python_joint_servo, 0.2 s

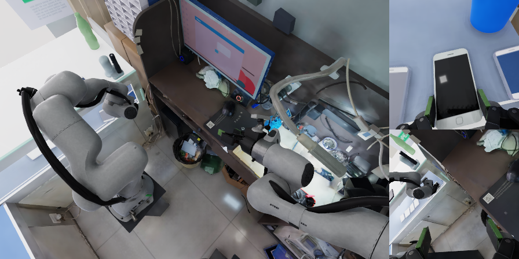R joints -50 51 79 -145 -46 186 16, 411 128 428, 13 84 -52, 73 -44 -53, 88. L joints 86 63 -24 -112 152 137 -146, 285 837 12, 12 68 -72, 98 -18 0, 69. Camera 73 16 1176, 31 26 -91, 64 -77 0
right.servo_j([-0.876, 0.891, 1.381, -2.522, -0.811, 3.246, 0.274])
right.gripper.move(0.088)
left.servo_j([1.509, 1.092, -0.415, -1.947, 2.656, 2.398, -2.544])
left.gripper.move(0.069)

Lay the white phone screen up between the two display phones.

right.gripper.move(0.087)
left.servo_j([1.510, 1.089, -0.415, -1.950, 2.657, 2.399, -2.547])
left.gripper.move(0.086)
